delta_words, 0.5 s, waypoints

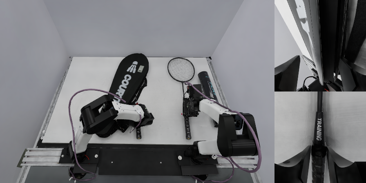R 293 830 403, 2 92 39, 100 0 -4, 26. L -149 806 352, -65 60 47, 46 80 -38, 70. Camera 854, -1 82 57, 100 1 0

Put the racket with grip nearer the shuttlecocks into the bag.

R left 8 up 24 near 44 tipnear 2 close 26 L left 2 up 10 away 15 cw 1 tipright 3 open 1
